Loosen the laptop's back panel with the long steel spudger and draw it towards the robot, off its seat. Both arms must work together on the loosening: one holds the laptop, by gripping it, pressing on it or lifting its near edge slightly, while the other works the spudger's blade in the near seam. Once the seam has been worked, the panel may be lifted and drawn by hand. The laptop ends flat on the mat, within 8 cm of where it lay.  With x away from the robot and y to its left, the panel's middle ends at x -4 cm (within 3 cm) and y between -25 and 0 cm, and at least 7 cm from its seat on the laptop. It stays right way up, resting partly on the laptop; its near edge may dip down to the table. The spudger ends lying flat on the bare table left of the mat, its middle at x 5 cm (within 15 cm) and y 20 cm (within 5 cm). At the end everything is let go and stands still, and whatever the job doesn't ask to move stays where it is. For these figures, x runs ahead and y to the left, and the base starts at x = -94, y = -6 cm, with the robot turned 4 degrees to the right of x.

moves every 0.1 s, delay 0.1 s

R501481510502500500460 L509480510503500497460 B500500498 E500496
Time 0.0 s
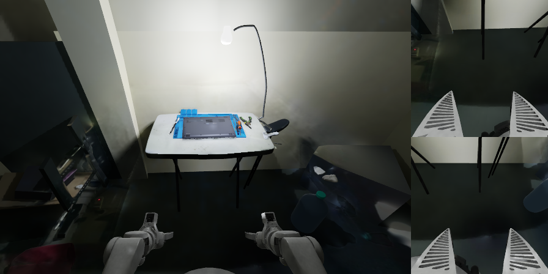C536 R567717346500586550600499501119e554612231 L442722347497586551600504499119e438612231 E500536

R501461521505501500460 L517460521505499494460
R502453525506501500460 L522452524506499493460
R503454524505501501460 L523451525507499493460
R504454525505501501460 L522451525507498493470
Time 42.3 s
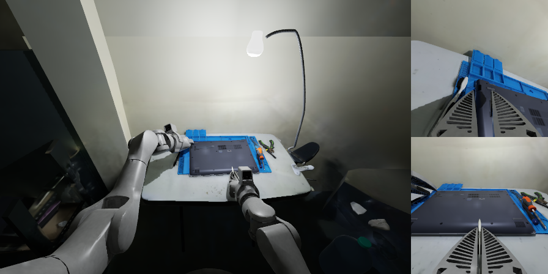C536 R534649385491542590600502509005e549605226 L475649437526560575590457504033e437587292 E500536

hold
R500500500500500500509
hold
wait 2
R501497497497500500490 L501503500
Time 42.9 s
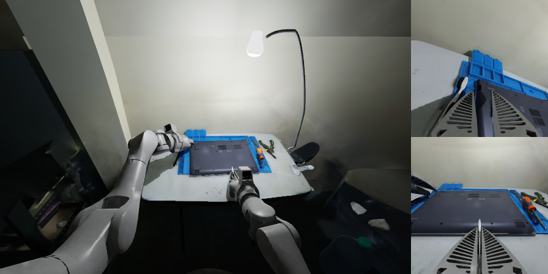C536 R534649385491542590600502509005e549605227 L475649437526560575590457504033e437587292 E500536

R501495494494500500495 L502506500
R501494493494500500496 L502506501
R501496493494500499496 L502505501
R501497493495500499496 L502504501
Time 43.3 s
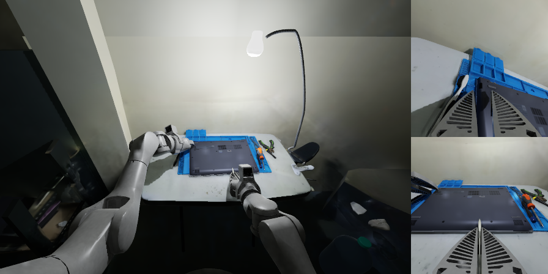C536 R534648382491550586600502509005e548605228 L475651437526561575590457504033e438587292 E500536

R501497497 L502501502
R500499496498500500496 L502500502
R500500495497500500496 L502499502
R501499495497500500496 L502500501
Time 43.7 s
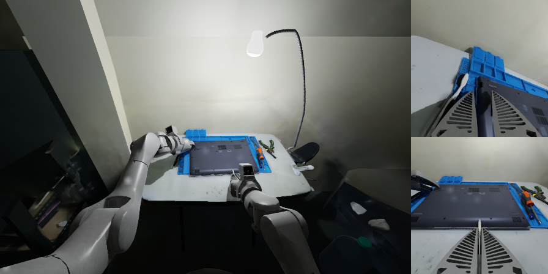C536 R534648380491553584600502509005e547605229 L476652437526561575590457504033e438587292 E500536

R502499495497501500496
R502499496497501500496
R501499496 L502500501
R501499497498500500496 L502500501
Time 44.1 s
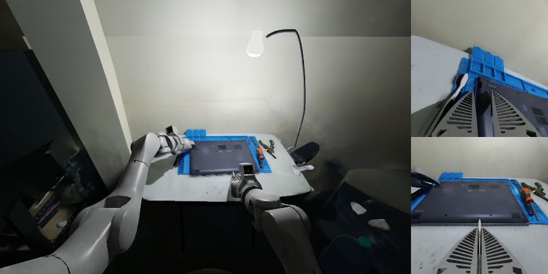C536 R534647378492556582600502509005e546605229 L476652437526561575590457504033e438587293 E500536

R501501496497500499496 L502500501
R501500497 L502500501
R501499498498500500496
R500500498497500500496 L501500501
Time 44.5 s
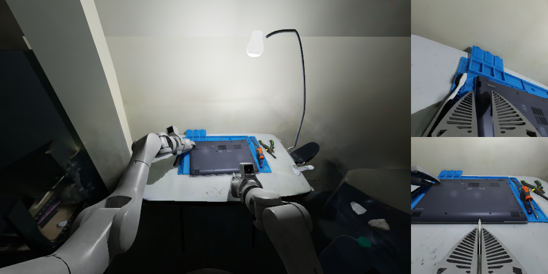C536 R534648376492559580600502509005e546605231 L477652437526561575590457504033e438587293 E500536

R501499499 L501500501
R501499499498500500496 L502500500
R501500498
R500500500498500500496 L502500500
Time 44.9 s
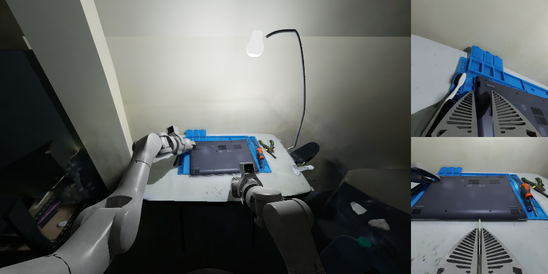C536 R534648376492562578600502509005e545605233 L477652437526561575590457504033e439587293 E500536

R500502500496501500496 L503500501
R500501501496501500496 L503500501
R500501501497500500496 L503501500
R501502501497500499496 L502501500
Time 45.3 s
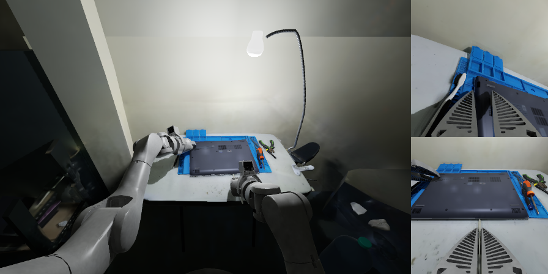C536 R534649376492565575600503508005e543605236 L478652438525560576590457504034e439587293 E500536

R501503501497500499496 L502501500
R501501502 L502502499
R502500502 L502502499
R501501501 L502501499
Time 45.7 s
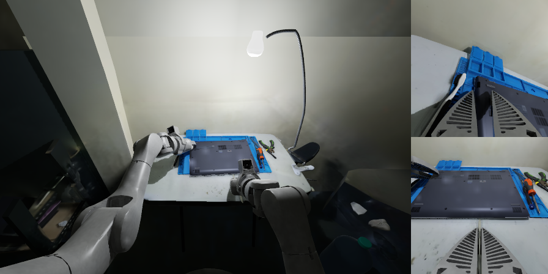C536 R534649376492567574600502509005e543605239 L478652438525560576590457504034e439587293 E500536

R501501500 L502501499
L502501499
L502501499
L502501499
L502501499
L502501499
R501501501 L502501499
R501501502 L502501499
R501501503 L502501499
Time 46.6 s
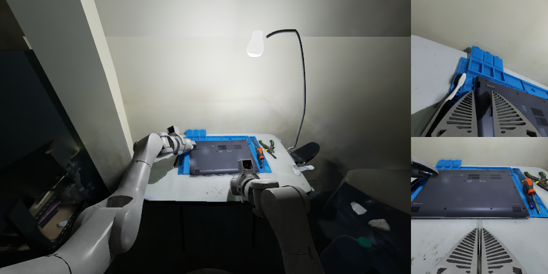C536 R534650376492567573600502508005e542605239 L478652438525560576590457504034e439587293 E500536

R501501503 L502501499
R500500503 L502501499
R500499504 L502501499
R500499503 L502501499
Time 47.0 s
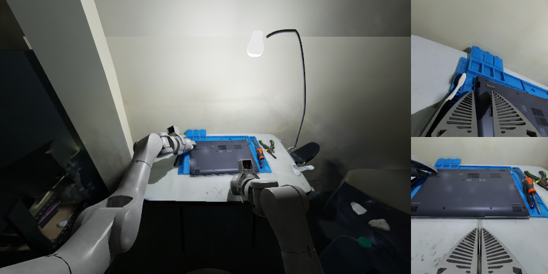C536 R534651376493568573600502508005e543605240 L478652438525560576590457504034e439587293 E500536

R500499503 L502501499
R499499503 L502501499
R499498503 L502501499
R499498503 L502501499
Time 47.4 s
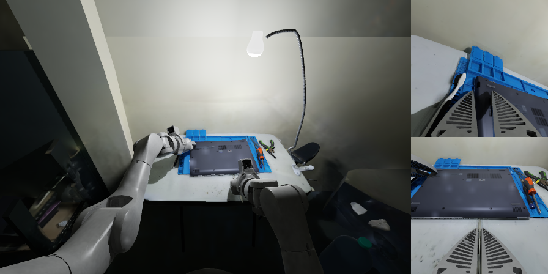C536 R534651377493568573600502508005e543605240 L478652438525560576590457504034e439587293 E500536

R500498503e505501505 L502501499
R500499503e505501505 L502501499
R502499504 L502501499
R500499503 L502501499
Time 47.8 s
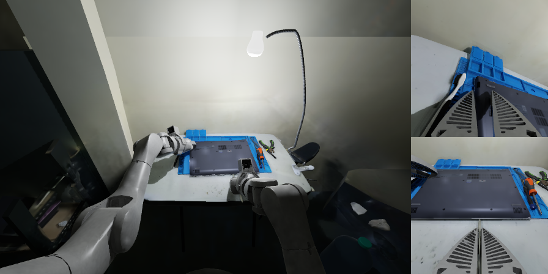C536 R534651377493568573600502508005e544605241 L478652438525560576590457504034e439587293 E500536

R500498504 L502501499
R500498504 L502501499
R500498504 L502501499
R500499504 L502501499
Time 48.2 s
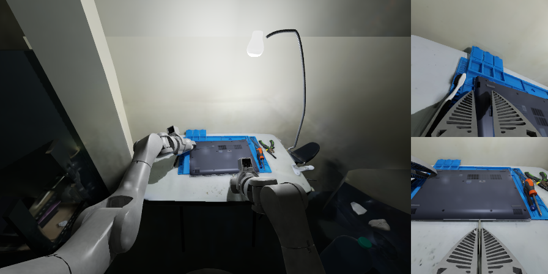C536 R534650378493568573600502508005e544605242 L478652438525560576590457504034e439587293 E500536

R499499503 L502501499
R499498502 L502501499
R499498501 L502501499
L502501499
L502501499
L502501499
L502501499
L502501499
R504500501 L502501500
R508500501 L502501500
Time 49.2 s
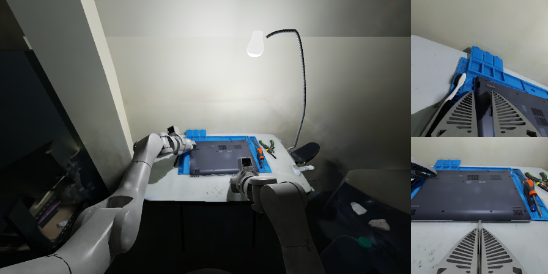C536 R535650379492568573600502508005e544605242 L478652438525560576590457504034e439587293 E500536

R511499502 L502501499
R511499501 L501501499
R511500501
R511500501
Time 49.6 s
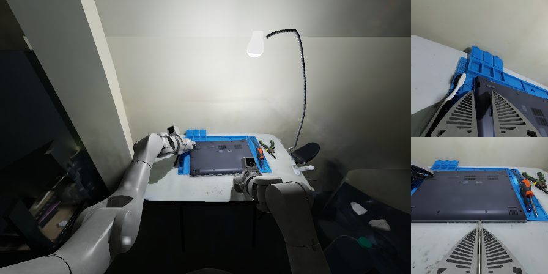C536 R539650379492567574600502508005e546606242 L478652438525560576590457504034e439587293 E500536

R511500501
R511500501
R511500501
R511500501
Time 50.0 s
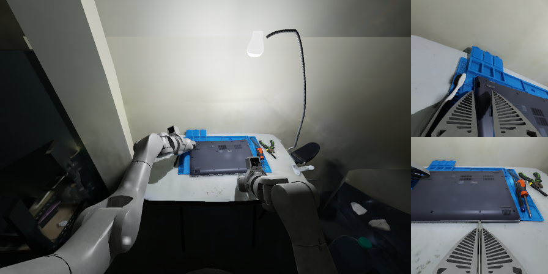C536 R543650380492567574600502508005e548606243 L478652438525560576590457504034e439587293 E500536

R507499501
R502498501502500500496
R500498502
R500499502503500500496e508502495
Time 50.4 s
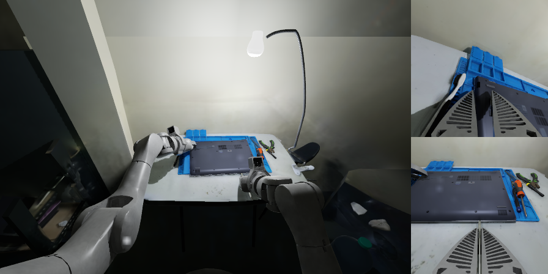C536 R544650380493567574600502508005e550606242 L478652438525560576590457504034e439587293 E500536

R500498503e509502495
R500499503502500500496
R500497503506500500496
R499496502509500500496
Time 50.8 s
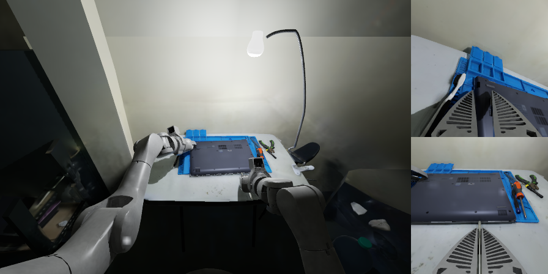C536 R545649381493563577600502508005e552607239 L478652438525560576590457504034e439587293 E500536

R497498501507499500496
R495500502504499500496 L501502499
R494500503503499500496 L501502499
R494500504 L500501499500500501500
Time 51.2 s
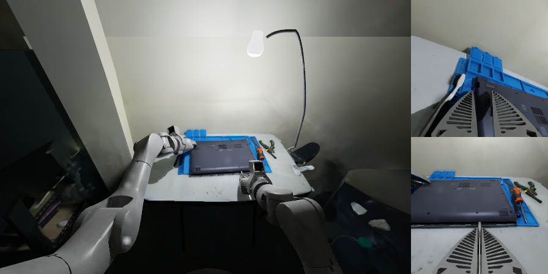C536 R544649382492557582600502508005e554607234 L478652438525560576590457504034e439587293 E500536

R494500504503500500496
R494499504503500500496 L501501499
R497497502504500500496 L500500499
R499496501504500500496 L499500499
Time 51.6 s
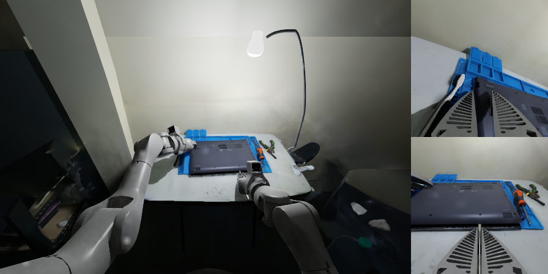C536 R542648383492553584600502508005e554607232 L478651438525560576590457504034e439587293 E500536

R499497500504500500496 L499500499
R499498500503499500496 L498500499
R499498499503499500496 L498499498
R500498499503500500496 L497499499
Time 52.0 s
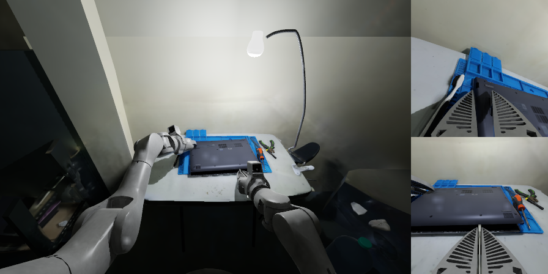C536 R542645384491549587600502508005e555607230 L478651438525560576591458503034e439587293 E500536

R499500499503500500496 L497500500
R499500499 L497499500
R499499499502499499496 L496499500
R498498500502499499496 L496498500
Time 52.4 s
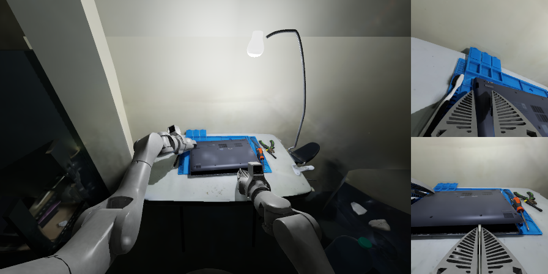C536 R542644384492545589600502508005e556606227 L479651438526560576590458503034e439587292 E500536

R498499499502499500496 L496498500
R498500499502500500496 L495499501
R499501499 L495499501
R499500499502500500496 L495498501
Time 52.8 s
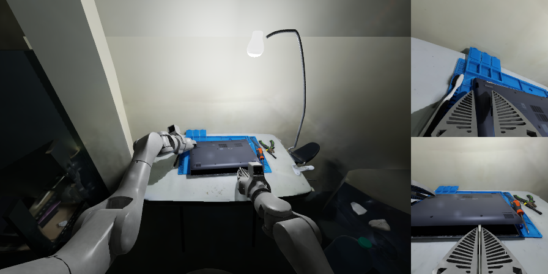C536 R542644384492543590600502508005e556606226 L478651437526560576591458503034e439587292 E500536

R500499500 L496498501
R499500499502499499496 L495498501
R499499499 L495498501
R499500499502499500496 L495498501
